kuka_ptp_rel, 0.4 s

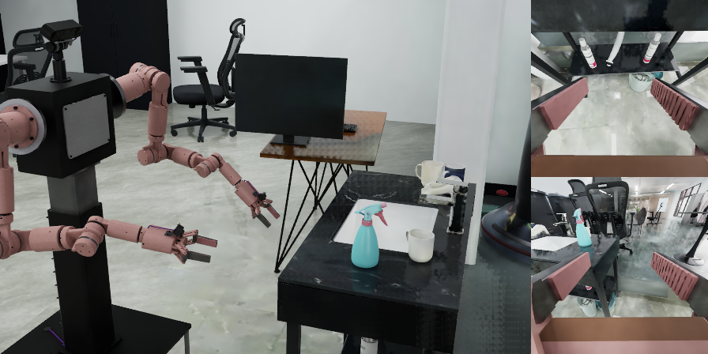R joints -88 87 99 -100 35 24 -22, 680 -259 129, 95 27 -19, 27 -96 -1, 81. L joints -81 -99 95 -100 18 44 -25, 574 440 -92, 73 0 -68, 0 -100 0, 81. Torso joints 135. Base. Camera 1400 -1616 902, -36 87 -34, 92 39 0

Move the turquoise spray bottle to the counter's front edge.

R: PTP_REL {A1 3.47, A2 -0.91, A3 -2.80, A4 2.55, A5 0.68, A6 -3.28, A7 -0.68}
R: GRIP(80.3)
